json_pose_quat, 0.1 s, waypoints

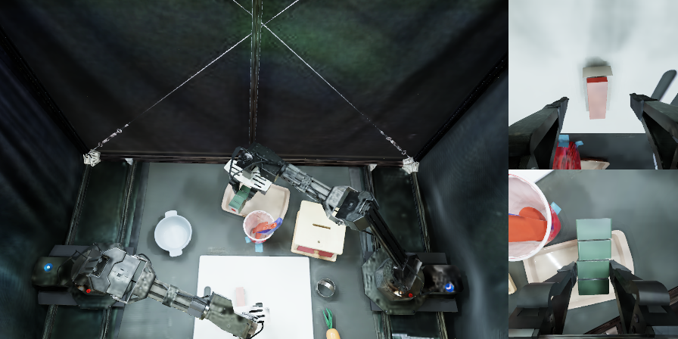R 249 24 118, -17 11 -98, 50 86 1, 36. L -104 18 71, 21 3 -98, -14 99 1, 62. Camera -209 7 1225, 44 -1 -90, 2 -100 2
{"right": {"position": [0.249, 0.024, 0.118], "rotation": [0.096, -0.259, -0.961, -0.031], "gripper": 0.036}, "left": {"position": [-0.104, 0.018, 0.071], "rotation": [0.104, -0.068, 0.992, 0.010], "gripper": 0.062}}

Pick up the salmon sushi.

{"right": {"position": [0.298, 0.007, 0.069], "rotation": [0.091, -0.309, -0.946, -0.035], "gripper": 0.030}, "left": {"position": [-0.104, 0.018, 0.069], "rotation": [0.104, -0.066, 0.992, 0.012], "gripper": 0.063}}
